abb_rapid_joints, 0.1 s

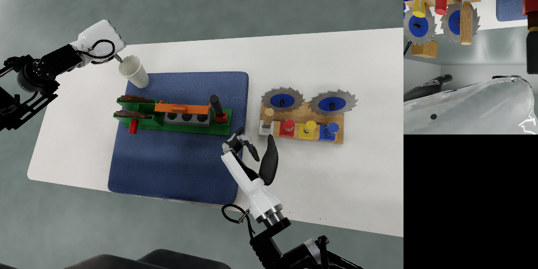R joints 14 -39 31 132 127 31 8, 360 -133 242, 88 -18 -44, 20 98 -1, 55, tips -36 108 225, -28 177 203, -40 120 159, -60 125 150, -80 130 142. L joints -87 38 16 -65 123 -10 -6, 574 290 203, 22 22 -95, 76 -65 3, 11, tips 36 131 220, 33 159 207, 41 123 159, 61 128 151, 82 135 145. Camera 228 -136 745, 22 23 -95, 14 -97 -20
T_ROB_R: MoveAbsJ [14.0,-38.8,30.7,131.7,126.7,31.3,8.1], vmax, fine, tool0;
T_ROB_R: g_MoveTo 54.6;
T_ROB_R: Set_thumb [-35.8,108.4,224.6];
T_ROB_R: Set_index [-28.1,177.3,203.3];
T_ROB_R: Set_middle [-39.5,119.9,158.6];
T_ROB_R: Set_ring [-60.1,124.9,150.0];
T_ROB_R: Set_little [-80.2,129.9,142.0];
T_ROB_L: MoveAbsJ [-87.3,38.2,16.0,-65.5,122.7,-10.2,-6.5], vmax, fine, tool0;
T_ROB_L: g_MoveTo 10.5;
T_ROB_L: Set_thumb [36.2,130.9,220.1];
T_ROB_L: Set_index [32.7,159.0,206.7];
T_ROB_L: Set_middle [41.0,122.8,159.3];
T_ROB_L: Set_ring [61.4,127.9,151.2];
T_ROB_L: Set_little [81.8,134.7,144.8];

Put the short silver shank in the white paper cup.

T_ROB_R: g_MoveTo 59.2;
T_ROB_R: Set_thumb [-35.9,109.1,224.5];
T_ROB_R: Set_index [-28.2,176.7,203.5];
T_ROB_L: MoveAbsJ [-87.3,37.7,16.7,-64.4,124.2,-8.4,-7.8], vmax, fine, tool0;
T_ROB_L: g_MoveTo 0.0;
T_ROB_L: Set_thumb [36.2,130.7,220.2];
T_ROB_L: Set_index [32.7,159.1,206.7];
